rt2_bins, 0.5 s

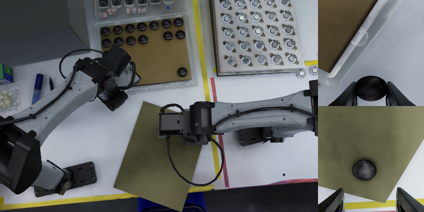R 55 -96 56, 0 0 -100, 98 -20 0, 55. L 212 121 54, -2 2 -100, -87 -48 1, 32. Camera 11 -6 870, 17 -1 -99, -24 -97 -3

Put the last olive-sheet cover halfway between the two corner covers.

0 126 128 127 128 128 130 112 153 125 124 128 128 142 198
